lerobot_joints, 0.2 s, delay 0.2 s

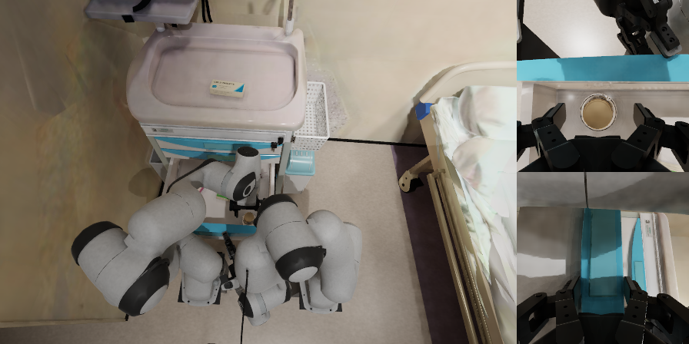R joints 75 27 37 -155 -101 70 37, 97 150 169, 88 48 9, -9 -1 100, 49. L joints -33 -35 -4 -164 -15 113 108, 179 68 206, -33 -1 -94, -1 100 -1, 78. Camera -174 28 1250, 47 1 -88, 6 -100 2
{"right_j1.pos": 75.4, "right_j2.pos": 26.5, "right_j3.pos": 37.0, "right_j4.pos": -155.4, "right_j5.pos": -100.7, "right_j6.pos": 70.4, "right_j7.pos": 37.0, "right_grip.pos": 58, "left_j1.pos": -32.5, "left_j2.pos": -34.9, "left_j3.pos": -3.8, "left_j4.pos": -164.5, "left_j5.pos": -14.8, "left_j6.pos": 113.1, "left_j7.pos": 107.6, "left_grip.pos": 92}

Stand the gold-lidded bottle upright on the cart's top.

{"right_j1.pos": 76.2, "right_j2.pos": 26.7, "right_j3.pos": 37.9, "right_j4.pos": -155.2, "right_j5.pos": -100.6, "right_j6.pos": 70.4, "right_j7.pos": 36.9, "right_grip.pos": 10, "left_j1.pos": -33.0, "left_j2.pos": -28.0, "left_j3.pos": -3.9, "left_j4.pos": -165.7, "left_j5.pos": -15.6, "left_j6.pos": 120.0, "left_j7.pos": 108.5, "left_grip.pos": 92}
